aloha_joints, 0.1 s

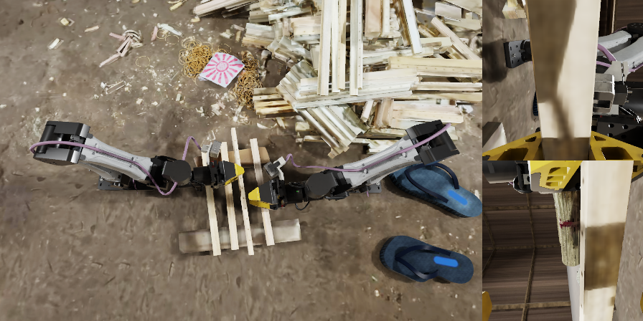R joints 110 68 23 41 12 90, -93 -38 224, -14 99 -6, 1 -5 -100, 91. L joints -99 77 27 43 -18 -92, -12 1 201, 16 -98 -12, 1 -12 99, 23. Camera -221 -3 1031, 28 0 -96, 1 -100 0
[-1.730, 1.352, 0.477, 0.751, -0.314, -1.601, 0.25, 1.913, 1.185, 0.406, 0.721, 0.206, 1.573, 0.97]

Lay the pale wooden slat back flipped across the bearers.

[-1.733, 1.339, 0.478, 0.829, -0.311, -1.577, 0.12, 1.896, 1.248, 0.411, 0.818, 0.189, 1.566, 0.97]
